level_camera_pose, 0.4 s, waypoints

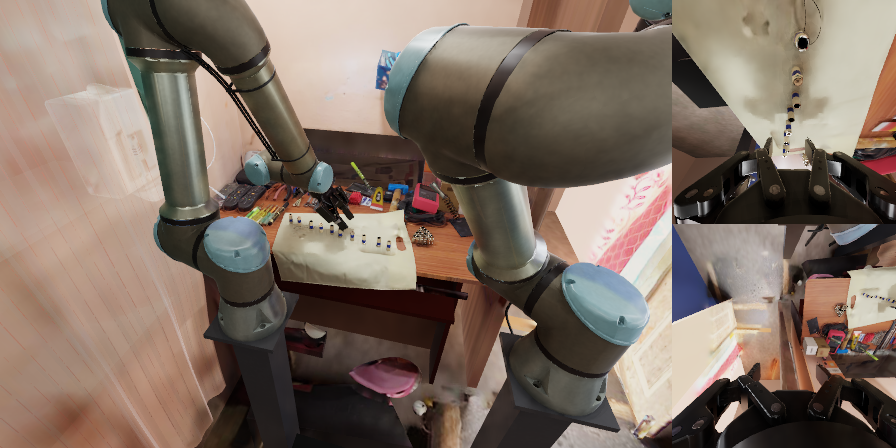R 562 168 693, 11 89 45, -97 -1 26, 88. L 30 529 799, 60 76 -24, 37 0 93, 54. Camera 600, 0 56 83, 100 1 0
R641542423511589545403499526088 L507632450560576476537500593054

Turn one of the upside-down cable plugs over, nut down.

L509641449560576475538500593024
